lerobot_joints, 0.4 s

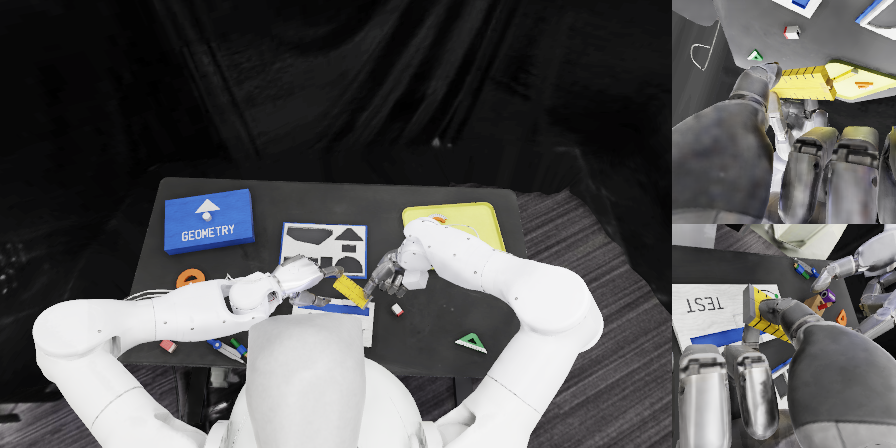R joints 114 -38 -49 93 9 27 -39, 346 -107 163, -69 60 -39, -27 29 92, 9, tips -40 -88 193, -39 -102 193, -22 -77 99, -3 -78 93, 16 -85 82. L joints 96 -50 -31 118 -92 -18 -13, 365 -16 181, 4 -54 -84, 87 -39 30, 54, tips -54 62 200, -55 125 199, -28 75 100, -8 77 94, 9 86 86. Camera 78 -28 1154, 43 -1 -90, -1 -100 0
{"right_j1.pos": 114.2, "right_j2.pos": -38.4, "right_j3.pos": -48.8, "right_j4.pos": 92.6, "right_j5.pos": 9.1, "right_j6.pos": 26.9, "right_j7.pos": -39.0, "right_grip.pos": 9, "right_thumb_x.pos": -39.8, "right_thumb_y.pos": -87.6, "right_thumb_z.pos": 193.5, "right_index_x.pos": -39.4, "right_index_y.pos": -102.0, "right_index_z.pos": 193.4, "right_middle_x.pos": -22.3, "right_middle_y.pos": -77.1, "right_middle_z.pos": 98.6, "right_ring_x.pos": -2.7, "right_ring_y.pos": -78.1, "right_ring_z.pos": 93.0, "right_little_x.pos": 15.9, "right_little_y.pos": -85.0, "right_little_z.pos": 82.5, "left_j1.pos": 96.4, "left_j2.pos": -49.9, "left_j3.pos": -31.4, "left_j4.pos": 118.2, "left_j5.pos": -91.8, "left_j6.pos": -18.3, "left_j7.pos": -12.7, "left_grip.pos": 56, "left_thumb_x.pos": -54.2, "left_thumb_y.pos": 61.6, "left_thumb_z.pos": 200.0, "left_index_x.pos": -54.5, "left_index_y.pos": 125.2, "left_index_z.pos": 199.1, "left_middle_x.pos": -27.6, "left_middle_y.pos": 74.9, "left_middle_z.pos": 99.9, "left_ring_x.pos": -7.9, "left_ring_y.pos": 76.9, "left_ring_z.pos": 94.0, "left_little_x.pos": 9.4, "left_little_y.pos": 85.9, "left_little_z.pos": 86.2}

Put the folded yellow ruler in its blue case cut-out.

{"right_j1.pos": 117.2, "right_j2.pos": -31.5, "right_j3.pos": -55.0, "right_j4.pos": 89.8, "right_j5.pos": 12.8, "right_j6.pos": 31.0, "right_j7.pos": -36.7, "right_grip.pos": 0, "right_thumb_x.pos": -40.0, "right_thumb_y.pos": -87.2, "right_thumb_z.pos": 193.8, "right_index_x.pos": -39.4, "right_index_y.pos": -101.9, "right_index_z.pos": 193.4, "right_middle_x.pos": -22.3, "right_middle_y.pos": -77.2, "right_middle_z.pos": 98.6, "right_ring_x.pos": -2.7, "right_ring_y.pos": -78.1, "right_ring_z.pos": 93.0, "right_little_x.pos": 15.9, "right_little_y.pos": -85.0, "right_little_z.pos": 82.5, "left_j1.pos": 97.2, "left_j2.pos": -48.6, "left_j3.pos": -31.7, "left_j4.pos": 118.5, "left_j5.pos": -94.2, "left_j6.pos": -17.7, "left_j7.pos": -14.6, "left_grip.pos": 59, "left_thumb_x.pos": -53.8, "left_thumb_y.pos": 62.4, "left_thumb_z.pos": 199.8, "left_index_x.pos": -54.4, "left_index_y.pos": 125.0, "left_index_z.pos": 199.1, "left_middle_x.pos": -27.6, "left_middle_y.pos": 74.9, "left_middle_z.pos": 99.9, "left_ring_x.pos": -7.8, "left_ring_y.pos": 76.8, "left_ring_z.pos": 94.2, "left_little_x.pos": 9.4, "left_little_y.pos": 86.0, "left_little_z.pos": 86.1}
